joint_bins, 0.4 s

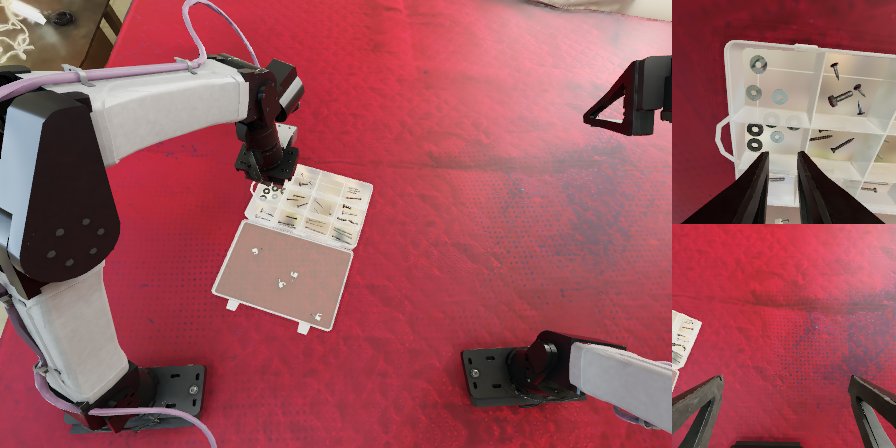R joints -12 75 91 -78 -6 -12, 279 -350 319, 48 0 -88, 2 -100 1, 90. L joints -29 125 95 -58 -1 -15, 368 110 53, 3 1 -100, -25 -97 -2, 20. Camera 50 12 562, 40 -4 -92, -5 -100 2

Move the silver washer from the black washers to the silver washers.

128 128 128 128 128 128 255 128 128 128 128 128 128 54
